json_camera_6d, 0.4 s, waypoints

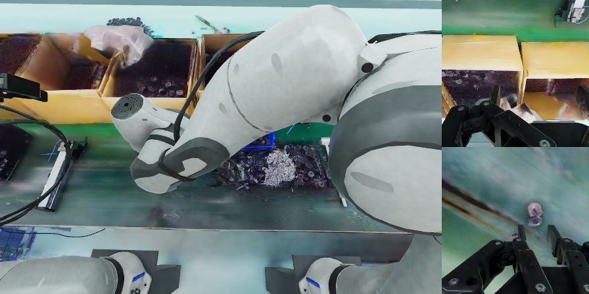R -184 76 717, 1 47 88, -87 44 -23, 31. L -405 -103 431, 1 1 100, -100 0 1, 88. Camera 713, 0 -47 -89
{"right": {"position": [-0.184, 0.076, 0.717], "rotation": [0.496, 0.766, -0.409, -0.869, 0.440, -0.227], "gripper": 0.031}, "left": {"position": [-0.405, -0.103, 0.431], "rotation": [-0.001, 1.000, -0.010, -1.000, 0.000, 0.010], "gripper": 0.088}}

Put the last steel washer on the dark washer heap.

{"right": {"position": [-0.187, 0.090, 0.743], "rotation": [0.481, 0.777, -0.407, -0.877, 0.424, -0.227], "gripper": 0.030}, "left": {"position": [-0.405, -0.103, 0.431], "rotation": [-0.001, 1.000, -0.010, -1.000, -0.001, 0.010], "gripper": 0.088}}
